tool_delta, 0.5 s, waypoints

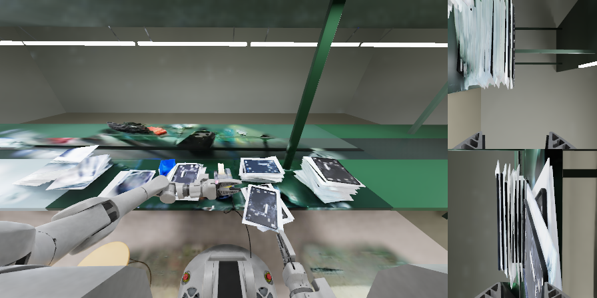R 258 628 302, -1 6 100, -1 100 -6, 28. L 74 484 461, 99 0 11, 0 -100 0, 44. Base. Camera 672, 0 50 87, 100 0 0

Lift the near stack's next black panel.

R500510502500498500502 L500501501500500499501 B499500499
